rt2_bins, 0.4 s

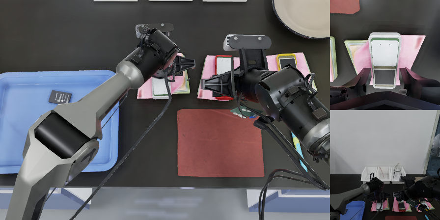R 344 -135 178, 50 17 -85, -9 98 15, 57. L 437 16 50, 30 0 -95, -5 100 -1, 48. Camera 5 -2 854, 38 1 -93, 0 -100 -1

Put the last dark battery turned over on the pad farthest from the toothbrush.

0 119 136 139 158 138 117 85 128 144 155 118 120 150 110
